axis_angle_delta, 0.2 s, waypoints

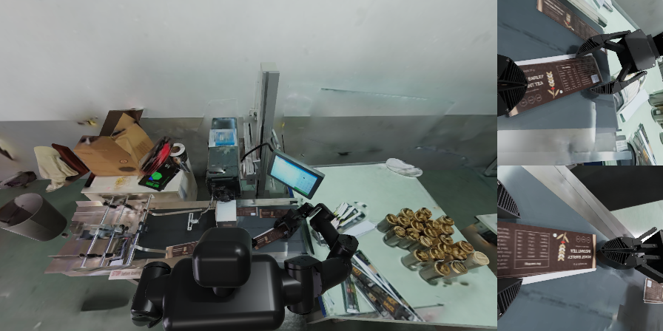R 349 -262 12, -33 69 -64, 90 43 -1, 66. L 293 -120 25, 32 -79 -53, -94 -18 -29, 0. Camera -125 -53 1174, 65 -4 -76, -4 -100 2

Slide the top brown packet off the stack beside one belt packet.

right position: -0.3 -0.1 0.1; rotation: 0.69 -0.57 -0.44 0.3; gripper: 6.6
left position: 0.0 0.0 0.0
